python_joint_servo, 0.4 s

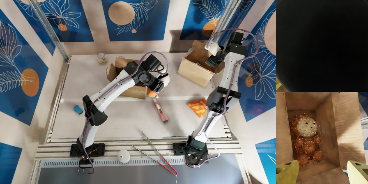R joints -23 119 129 -66 -17 -68, 486 -454 265, 60 7 -79, 63 -65 42, 58. L joints -52 121 133 -71 6 -7, 296 -103 262, 23 -47 -85, -74 -66 16, 54. Camera -169 -5 998, 50 0 -87, -1 -100 -1
right.servo_j([-0.400, 2.074, 2.255, -1.157, -0.292, -1.192])
right.gripper.move(0.058)
left.servo_j([-0.907, 2.111, 2.324, -1.245, 0.113, -0.122])
left.gripper.move(0.054)

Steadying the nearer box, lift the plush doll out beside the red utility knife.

right.servo_j([-0.483, 2.220, 2.443, -1.165, -0.413, -1.405])
right.gripper.move(0.059)
left.servo_j([-0.975, 2.135, 2.259, -1.113, 0.018, -0.395])
left.gripper.move(0.048)
